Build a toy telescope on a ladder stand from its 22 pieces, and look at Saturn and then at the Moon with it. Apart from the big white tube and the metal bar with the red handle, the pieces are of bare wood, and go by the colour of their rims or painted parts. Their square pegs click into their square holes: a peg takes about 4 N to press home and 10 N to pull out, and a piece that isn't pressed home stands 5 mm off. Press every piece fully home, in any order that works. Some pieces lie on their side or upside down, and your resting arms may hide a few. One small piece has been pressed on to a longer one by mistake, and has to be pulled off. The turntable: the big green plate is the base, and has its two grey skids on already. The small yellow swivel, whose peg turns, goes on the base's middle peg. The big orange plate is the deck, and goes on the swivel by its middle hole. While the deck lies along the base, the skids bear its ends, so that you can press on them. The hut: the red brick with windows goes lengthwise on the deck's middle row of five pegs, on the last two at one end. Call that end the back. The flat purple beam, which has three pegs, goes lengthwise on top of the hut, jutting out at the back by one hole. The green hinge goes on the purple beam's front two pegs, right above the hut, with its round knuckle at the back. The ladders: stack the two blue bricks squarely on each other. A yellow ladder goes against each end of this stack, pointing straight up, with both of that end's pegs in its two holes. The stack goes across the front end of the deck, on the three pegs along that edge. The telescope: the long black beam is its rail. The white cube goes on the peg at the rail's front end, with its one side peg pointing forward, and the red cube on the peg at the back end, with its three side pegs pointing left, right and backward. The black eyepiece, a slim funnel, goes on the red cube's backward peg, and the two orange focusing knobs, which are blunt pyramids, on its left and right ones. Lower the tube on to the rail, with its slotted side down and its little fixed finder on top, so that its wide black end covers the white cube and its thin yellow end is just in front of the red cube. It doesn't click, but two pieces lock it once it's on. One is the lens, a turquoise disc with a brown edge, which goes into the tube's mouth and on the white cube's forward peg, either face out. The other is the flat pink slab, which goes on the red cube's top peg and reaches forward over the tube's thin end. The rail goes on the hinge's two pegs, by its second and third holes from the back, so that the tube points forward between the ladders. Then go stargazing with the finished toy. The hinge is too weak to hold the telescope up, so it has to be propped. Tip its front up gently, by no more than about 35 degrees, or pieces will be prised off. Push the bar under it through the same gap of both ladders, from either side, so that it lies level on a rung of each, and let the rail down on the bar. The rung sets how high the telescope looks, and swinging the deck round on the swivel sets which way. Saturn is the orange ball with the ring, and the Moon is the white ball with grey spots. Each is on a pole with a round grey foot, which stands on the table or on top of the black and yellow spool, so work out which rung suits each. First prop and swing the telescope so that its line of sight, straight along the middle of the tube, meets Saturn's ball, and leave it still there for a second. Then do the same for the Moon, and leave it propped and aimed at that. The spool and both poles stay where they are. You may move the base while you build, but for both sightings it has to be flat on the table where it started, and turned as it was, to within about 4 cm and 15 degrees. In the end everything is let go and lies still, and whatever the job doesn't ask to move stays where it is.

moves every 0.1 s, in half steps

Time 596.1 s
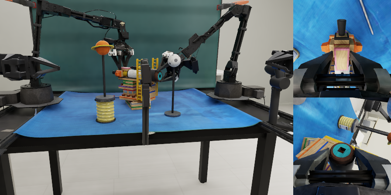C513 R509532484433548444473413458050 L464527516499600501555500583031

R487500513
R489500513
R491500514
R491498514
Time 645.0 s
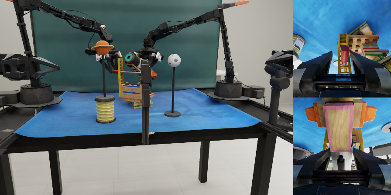C513 R489529517474585453589501454043 L455530504525596490545498589033

R502502494
R500502496
R500502496
R500502496
R500502496
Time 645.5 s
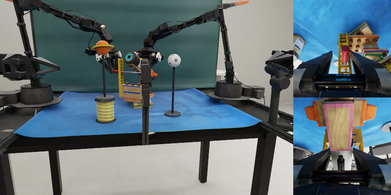C513 R489529517474584453589501454043 L455530504525596490545498589033

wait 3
L502500506498500500500
L501502512
L503504514496498500500
L503502514
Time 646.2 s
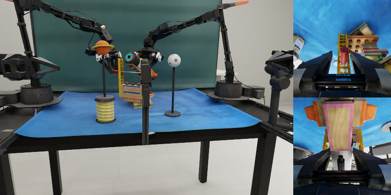C513 R489529517474584453589501454043 L455531505525596489545499589033

L504500508
L504502506
L504502504
L504502504
L504500504
L504500504
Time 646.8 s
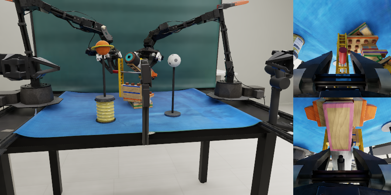C513 R489529517474584453589501454043 L455531506525596488545499589033

L502500504
hold
hold
hold
hold
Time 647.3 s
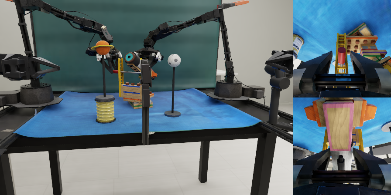C513 R489529517474584453589501454043 L455531506525596488545499589033

L500500500500500500474
L500500500500500500474
L500500500500500500485
L500500500500500500493
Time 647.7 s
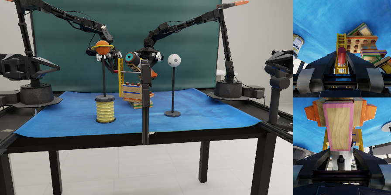C513 R489529517474584453589501454043 L455531506525596488545500589015

L500500500500500500493
L500500500500500500493
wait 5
L496496502
L490494503
L479494509
L473494513
L467494514
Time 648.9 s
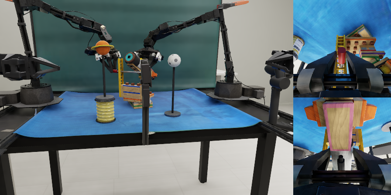C513 R489529517474584453589501454043 L453530508525596488545499589015

L463498512
L461500512
L463500510
L463500508
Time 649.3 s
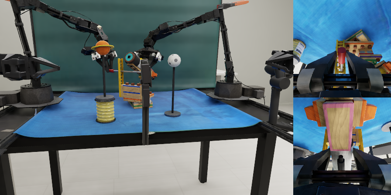C513 R489529517474584453589501454043 L448530511525596488545499589015

L463500510
L461500512
L457502512
L455502512
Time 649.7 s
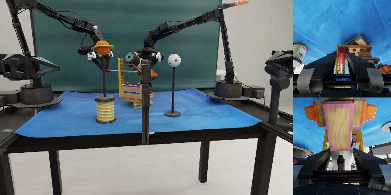C513 R489529517474584453589501454043 L442530514525596488545499589015

L457500514
L457502512
L457502512
L457504512
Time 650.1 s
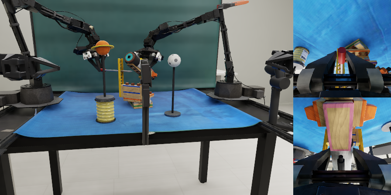C513 R489529517474584453589501454043 L435530517525596488545499589015

L457504514
L459502512
L457504512
L459504510
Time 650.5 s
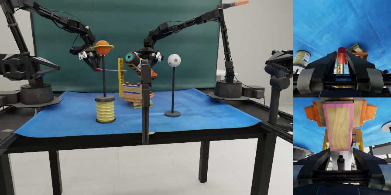C513 R489529517474584453589501454043 L429530521525596489545499589015

L459504512
L457504512
L457504510
L457504512
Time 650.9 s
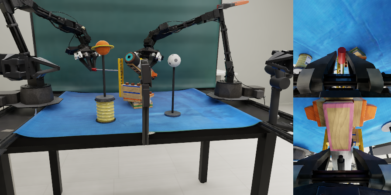C513 R489529517474584453589501454043 L422530524525596489545499589015

L455504514
L455504514
L459504510
L468504506
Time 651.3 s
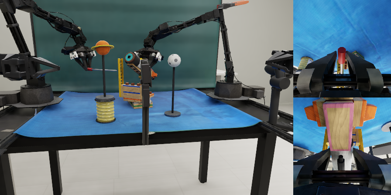C513 R489529517474584453589501454043 L416530528525596489545499589015

L480514499
L492520494
L496524492
L498524494
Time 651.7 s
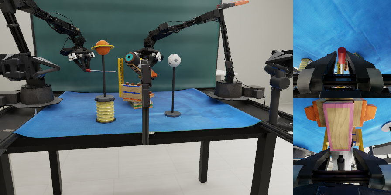C513 R489529517474584453589501454043 L414532528526596489544498590015

L496524494
L503520490
L509514486
L507510486
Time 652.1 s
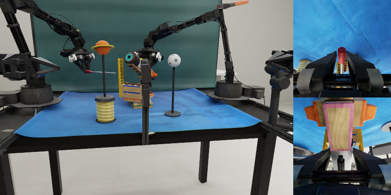C513 R489529517474584453589501454043 L414533528526596490544498590015

L505510488
L501510490
L501510490
L501510488
L501510490
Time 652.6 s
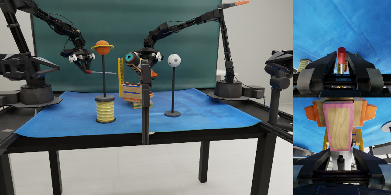C513 R489529517474584453589501454043 L415534528526596489544498590015

L503508490
L500504494
hold
hold
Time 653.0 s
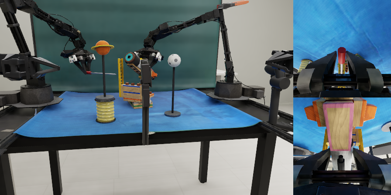C513 R489529517474584453589501454043 L415534527525596488545499589015

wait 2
L506498498
L510500495
L514500493
L514500493
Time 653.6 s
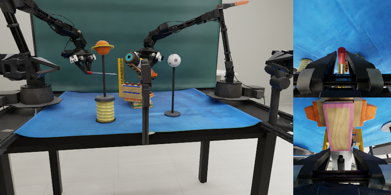C513 R489529517474584453589501454043 L416534526525596488544499590015

L515500491
L513500491500498500490
L515500491
L514500493
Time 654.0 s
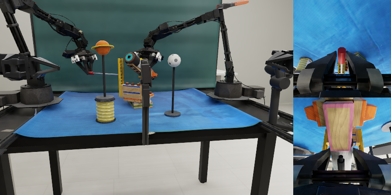C513 R489529517474584453589501454043 L419535524525596488543500590015

L514500493
L514500493
L514500493
L516500493
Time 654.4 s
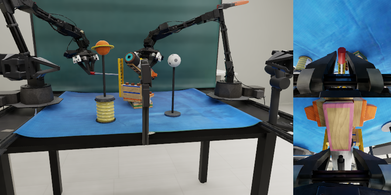C513 R489529517474584453589501454043 L421535523525596488543500590015

L512500497
L506498500
L502498502
L502498502
L502498502
L502498504
L502496504
L502498502
L502498502
hold
L502498502
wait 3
L510498497
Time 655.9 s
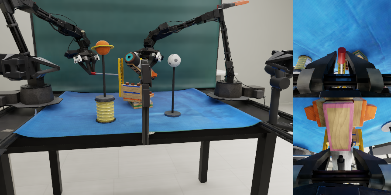C513 R489529517474584453589501454043 L422535522525596488543500590014

L521498491
L533498484
L537500482
L537500480
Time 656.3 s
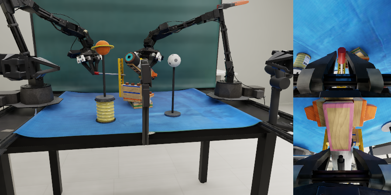C513 R489529517474584453589501454043 L428534519525596488543500590014

L537498482
L537498482
L535500482
L537498484
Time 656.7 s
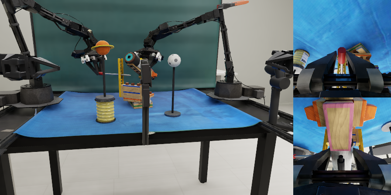C513 R489529517474584453589501454043 L434534516525596488543500590014

L537498482
L537498482
L537498482
L525500489
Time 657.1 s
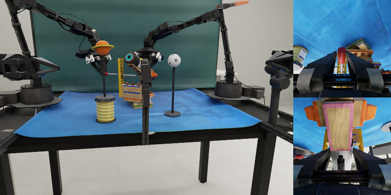C513 R489529517474584453589501454043 L441534513525596488544500590014

L521498491
L521498491
L523498489
L515498491
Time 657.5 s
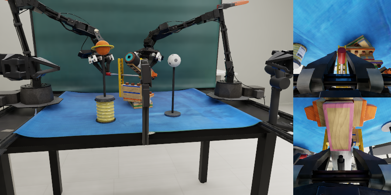C513 R489529517474584453589501454043 L444534511525596488544500590014

L512498495
L512498495
L512498497
L512498495
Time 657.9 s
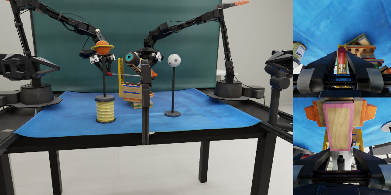C513 R489529517474584453589501454043 L446534510525596488544500590014

L512500495
L510498495
L506498496
hold
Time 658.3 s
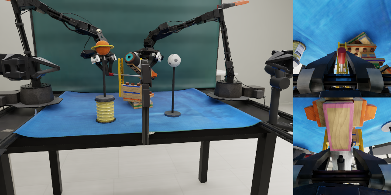C513 R489529517474584453589501454043 L448534509525596488544500590014

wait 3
L504500500
L508500500500502500490
L512498497
L512500493
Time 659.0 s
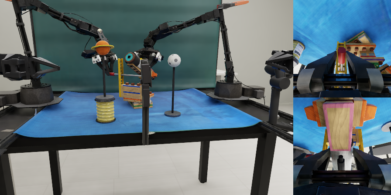C513 R489529517474584453589501454043 L449534509525596488544500590014

L515500491
L514500493
L514500493
L516500493
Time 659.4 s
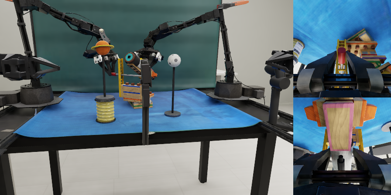C513 R489529517474584453589501454043 L452534508525596488544500590014

L514500493
L514502493
L514500493
L516498493
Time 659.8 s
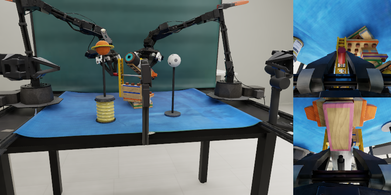C513 R489529517474584453589501454043 L454534506525596488544500590014

L510500495
L506502498
L500504502
hold
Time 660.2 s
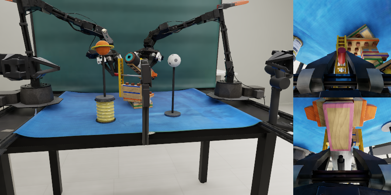C513 R489529517474584453589501454043 L455534506525596488544500590014

hold
hold
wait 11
L500500500500500500520
L500500500500500500520
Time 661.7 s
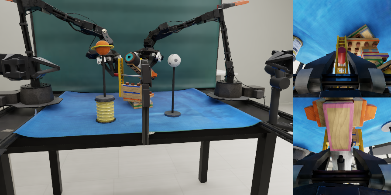C513 R489529517474584453589501454043 L455535506525596488544500590025

L500500500500500500515
hold
hold
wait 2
L496484502
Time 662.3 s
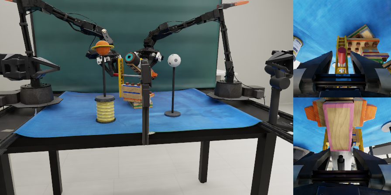C513 R489529517474584453589501454043 L455535506525596488544500590033

L492470504
L492456506
L493444512
L485436519
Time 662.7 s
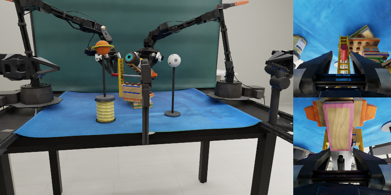C513 R489529517474584453589501454043 L453530506523596486545502589033

L477428523502500494500
R500504498506500500490 L470424526502500494500
R500508496508502498490 L466422526502498494500
R500508494512500495490 L467424522
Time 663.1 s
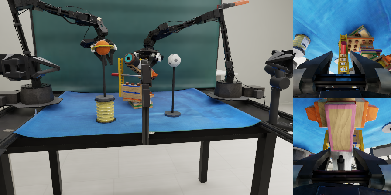C513 R489529517475585455588502453043 L447520509523596487545502589033

R500504492512500495490 L469426522
R500500494510500497490 L481444517
R498502496512498497490 L491466510
R496502496514498495490 L500480504
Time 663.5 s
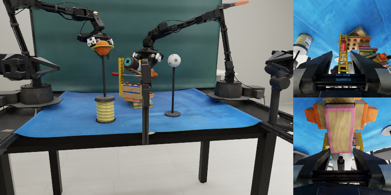C513 R489530516477589460588502453043 L443514511523596487544502590033

R494502492516498493490 L502484504
R494506494518498493490 L502484504
R494506494516494495490 L504484506
R492504496514490495490 L504484504
